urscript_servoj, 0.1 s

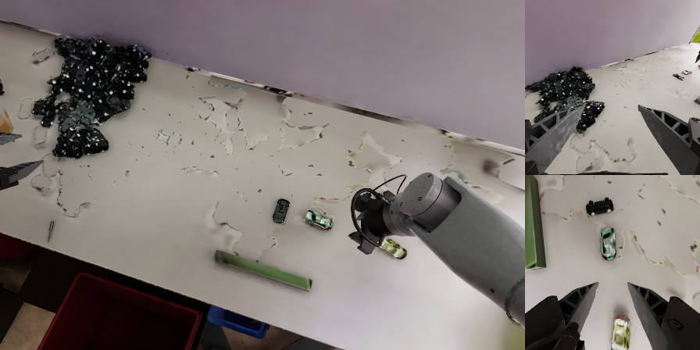R joints 0 -48 -38 -77 55 18 37, 459 -175 54, 7 33 -94, 98 -22 0, 44. L joints 152 -23 -139 -82 -54 4 -50, 360 515 197, 75 -37 -55, -45 -89 -1, 83. Camera 156 -51 848, 41 13 -90, 30 -95 0
servoj([0.0004, -0.8407, -0.6680, -1.3362, 0.9625, 0.3192, 0.6537]) # right
rq_move(119) # right
servoj([2.6460, -0.4095, -2.4225, -1.4278, -0.9465, 0.0746, -0.8807]) # left
rq_move(0) # left

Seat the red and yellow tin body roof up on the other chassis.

servoj([0.0141, -0.7074, -0.7021, -1.3303, 0.9392, 0.2665, 0.6786]) # right
rq_move(116) # right
